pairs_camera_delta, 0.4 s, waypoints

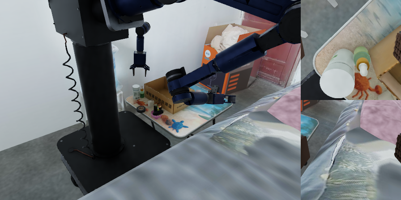R 329 -8 914, 69 -1 72, 72 8 -69, 75. L -77 -175 1497, -5 79 61, 100 6 -1, 75. Camera 786, 0 -85 -53

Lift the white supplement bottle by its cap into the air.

R: position x=+2 y=-1 z=-1 rotation rx=+0.0 ry=+0.1 rz=-0.1 | L: position x=-27 y=+36 z=-67 rotation rx=-6.6 ry=+15.7 rz=+7.6
